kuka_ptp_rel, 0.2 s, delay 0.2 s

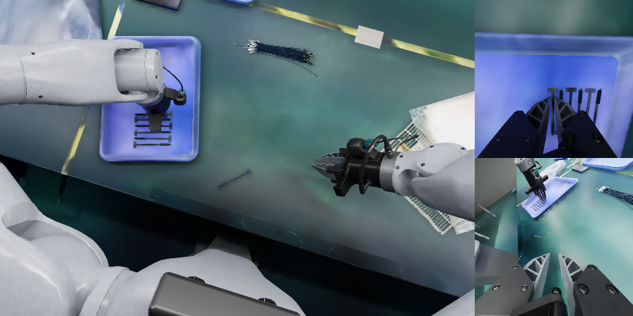R joints -146 67 82 -113 110 -30 34, 294 -124 123, 0 71 -70, 87 -35 -35, 14. L joints -7 -34 49 -103 -49 41 -26, 327 271 14, -1 -1 -100, -95 -30 1, 6. Camera 146 15 855, 15 4 -99, 29 -96 0

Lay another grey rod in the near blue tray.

R: GRIP(14.2)
L: PTP_REL {A1 -0.60, A2 0.10, A3 0.27, A4 -0.31, A5 -0.04, A6 0.16, A7 -0.17}
L: GRIP(5.8)
